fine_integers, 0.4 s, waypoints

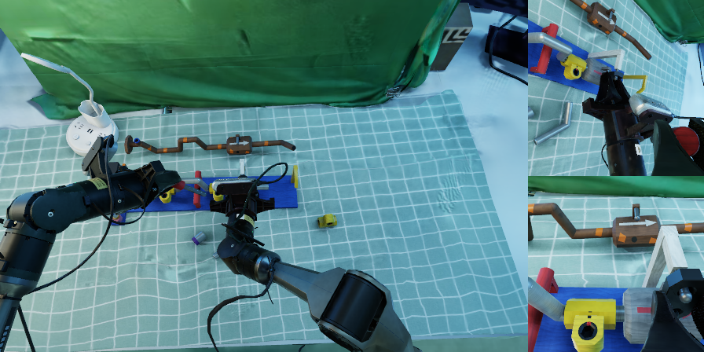R 408 -3 97, 86 -3 -50, -1 -100 4, 24. L 334 126 296, 49 -59 -65, 20 -65 74, 18. Camera 48 -27 902, 43 -3 -90, -3 -100 2
40831,-259,9698,26896,180,15465,2357,33400,12623,29579,22700,4974,4989,1758

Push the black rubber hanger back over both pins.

41416,128,9516,27356,186,15404,1062,33406,12614,29605,22702,4974,4970,220
